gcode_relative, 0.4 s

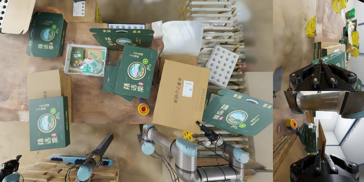R 121 -747 376, 89 46 0, 0 0 100, 9. L 342 691 339, 61 -18 -77, 74 -21 64, 0. Camera 448 -354 1225, 8 -3 -100, -34 -94 0

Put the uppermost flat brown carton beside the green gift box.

T1 G91 G1 X0.0 Y0.3 Z-0.1 A0.0 B0.0 C0.0 S0.0
T2 G91 G1 X0.0 Y0.0 Z0.0 A0.0 B0.0 C0.0 S0.2
